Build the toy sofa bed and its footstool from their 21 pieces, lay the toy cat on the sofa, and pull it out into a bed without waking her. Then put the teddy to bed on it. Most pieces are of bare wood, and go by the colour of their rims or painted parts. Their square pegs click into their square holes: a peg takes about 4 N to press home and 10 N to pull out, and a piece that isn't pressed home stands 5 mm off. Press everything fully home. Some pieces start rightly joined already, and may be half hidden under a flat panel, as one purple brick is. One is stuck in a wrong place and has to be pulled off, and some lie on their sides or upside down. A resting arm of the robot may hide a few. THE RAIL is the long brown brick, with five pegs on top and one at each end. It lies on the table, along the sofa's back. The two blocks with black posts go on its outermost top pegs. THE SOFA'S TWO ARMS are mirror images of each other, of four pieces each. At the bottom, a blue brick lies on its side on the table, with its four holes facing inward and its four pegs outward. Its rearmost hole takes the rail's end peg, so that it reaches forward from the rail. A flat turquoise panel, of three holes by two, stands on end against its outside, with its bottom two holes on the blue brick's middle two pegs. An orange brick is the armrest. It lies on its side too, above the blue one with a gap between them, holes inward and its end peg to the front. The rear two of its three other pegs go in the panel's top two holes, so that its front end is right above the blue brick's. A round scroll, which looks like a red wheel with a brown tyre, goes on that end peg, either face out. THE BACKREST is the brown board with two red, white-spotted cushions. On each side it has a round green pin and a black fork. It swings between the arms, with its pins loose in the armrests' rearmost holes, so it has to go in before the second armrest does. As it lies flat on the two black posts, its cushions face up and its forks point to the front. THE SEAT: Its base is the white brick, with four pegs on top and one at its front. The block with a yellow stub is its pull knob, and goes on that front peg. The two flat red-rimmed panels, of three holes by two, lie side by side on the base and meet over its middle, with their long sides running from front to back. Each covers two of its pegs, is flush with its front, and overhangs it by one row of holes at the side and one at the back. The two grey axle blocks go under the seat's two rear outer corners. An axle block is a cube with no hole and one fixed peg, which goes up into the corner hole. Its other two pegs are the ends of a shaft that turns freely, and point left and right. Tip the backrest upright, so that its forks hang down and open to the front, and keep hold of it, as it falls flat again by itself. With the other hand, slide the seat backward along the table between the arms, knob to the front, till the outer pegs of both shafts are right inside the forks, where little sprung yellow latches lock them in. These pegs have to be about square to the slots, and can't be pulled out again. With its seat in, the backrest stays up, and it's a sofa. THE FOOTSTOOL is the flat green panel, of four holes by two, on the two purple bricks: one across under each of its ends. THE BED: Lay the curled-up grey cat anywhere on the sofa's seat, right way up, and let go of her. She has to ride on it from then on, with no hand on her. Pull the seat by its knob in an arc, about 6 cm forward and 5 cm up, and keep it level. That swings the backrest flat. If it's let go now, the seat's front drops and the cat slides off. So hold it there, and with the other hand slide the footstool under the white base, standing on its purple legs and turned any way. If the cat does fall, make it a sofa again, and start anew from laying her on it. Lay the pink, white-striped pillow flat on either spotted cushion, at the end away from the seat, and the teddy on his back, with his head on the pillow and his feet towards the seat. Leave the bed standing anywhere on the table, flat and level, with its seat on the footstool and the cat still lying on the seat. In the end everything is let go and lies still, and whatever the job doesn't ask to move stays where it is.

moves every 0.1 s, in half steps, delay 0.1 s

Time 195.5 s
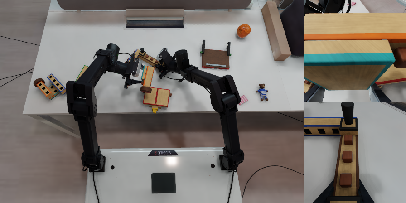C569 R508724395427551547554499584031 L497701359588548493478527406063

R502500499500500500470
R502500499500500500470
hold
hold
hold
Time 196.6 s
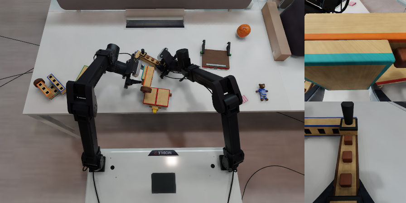C569 R510723393427554543551501586031 L497701359588548493478527406063

R526472474507462502490
R523474468508460504490
R521476465507458505490
R519476467506460508490
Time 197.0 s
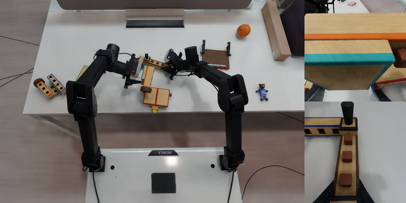C569 R517722388421555528534501594031 L497701359588548493478527406063

R516480472506466508490
R508486478503474507490
R497496484502482509490
R494502489502488509490
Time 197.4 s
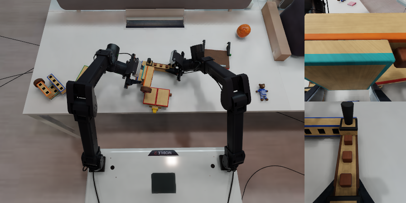C569 R522721385418554516519499598031 L497701359588548493478527406063

R492504493502490509490
R492504493502492509490
R492502493502492509490
R493500495501494507490
